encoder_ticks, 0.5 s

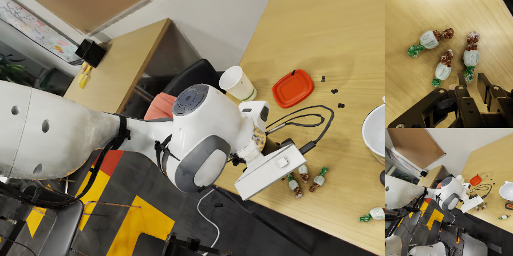R joints -26 24 0 -140 1 165 -65, 426 -212 34, -1 0 -100, -60 80 1, 21. Camera 229 -514 604, 37 71 -60, 26 -70 -67
1749,2326,2045,460,2054,3924,1306,21

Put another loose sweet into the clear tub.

1748,2355,2045,470,2055,3943,1308,22
